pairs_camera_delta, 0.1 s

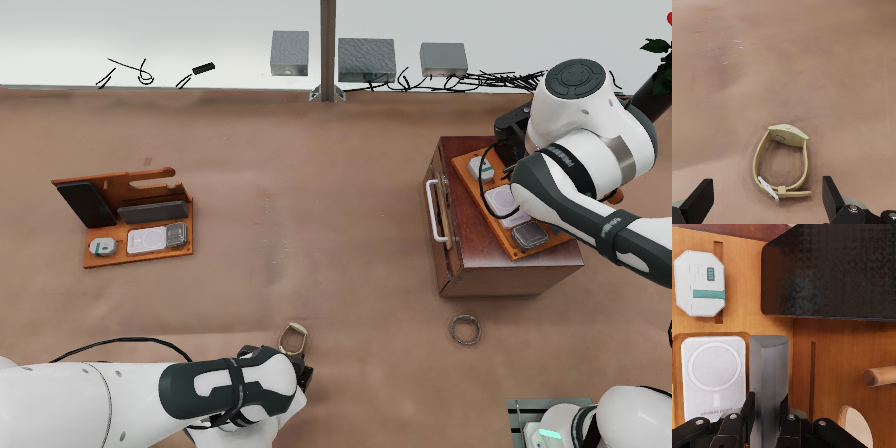R 416 -85 855, 31 29 91, 87 -46 -16, 24. L -118 287 925, 11 -26 96, 98 20 -6, 88. Camera 1021, 2 -45 -89

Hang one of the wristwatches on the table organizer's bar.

R: position x=+3 y=+0 z=+3 rotation rx=-0.7 ry=+1.3 rz=-0.4 grip=-24 | L: position x=+9 y=+2 z=+1 rotation rx=+0.4 ry=+1.0 rz=+0.3
